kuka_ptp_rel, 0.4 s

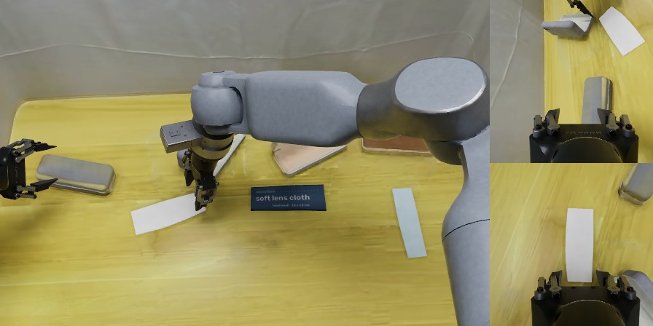R joints 17 69 -85 67 42 -28 -48, 541 -54 47, -1 26 -97, 100 1 -1, 57. L joints 8 -42 42 -65 3 -22 41, 664 181 124, 39 -59 -70, -70 30 -64, 64. Camera 90 0 1012, 44 -16 -88, -35 -94 0

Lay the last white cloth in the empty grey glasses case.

R: PTP_REL {A1 -0.73, A2 3.42, A3 -1.70, A4 -2.36, A5 -0.67, A6 -2.23, A7 0.38}
